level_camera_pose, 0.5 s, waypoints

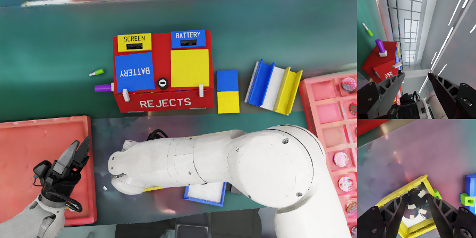R -126 838 -54, 0 100 0, 94 0 -35, 40. L -284 696 2, 49 -26 83, -13 -97 -22, 54. Camera 868, -5 99 9, 100 5 0
R468709236500600500594500465040 L429674250549474583487403478054

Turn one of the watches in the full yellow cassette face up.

R468711236500600500594500465026 L429674250549474583487403478055
